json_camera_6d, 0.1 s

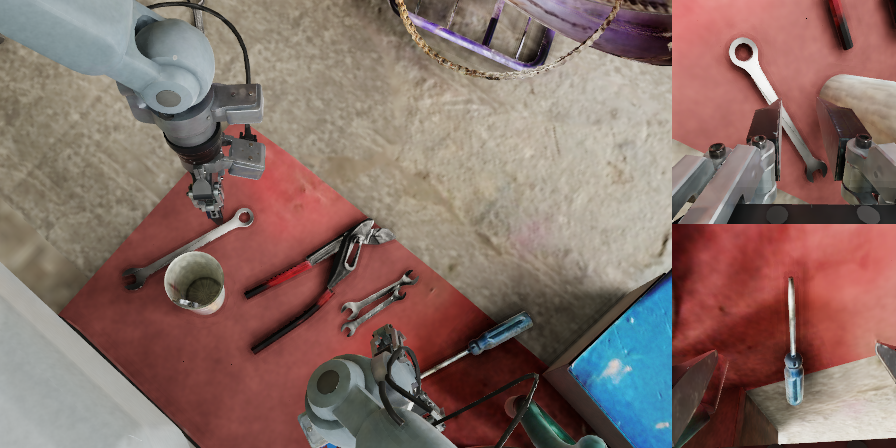R 114 198 1266, 33 4 94, -46 -86 20, 101. L -157 -15 1296, 7 54 84, 4 84 -54, 22. Camera 1362, 0 -23 -97
{"right": {"position": [0.114, 0.198, 1.266], "rotation": [-0.821, 0.504, 0.269, -0.463, -0.863, 0.204], "gripper": 0.101}, "left": {"position": [-0.157, -0.015, 1.296], "rotation": [0.997, -0.070, -0.041, 0.037, 0.841, -0.540], "gripper": 0.022}}

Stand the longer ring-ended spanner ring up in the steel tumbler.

{"right": {"position": [0.114, 0.198, 1.266], "rotation": [-0.821, 0.503, 0.268, -0.462, -0.863, 0.205], "gripper": 0.101}, "left": {"position": [-0.159, -0.012, 1.299], "rotation": [0.986, -0.154, 0.060, 0.163, 0.863, -0.478], "gripper": 0.022}}
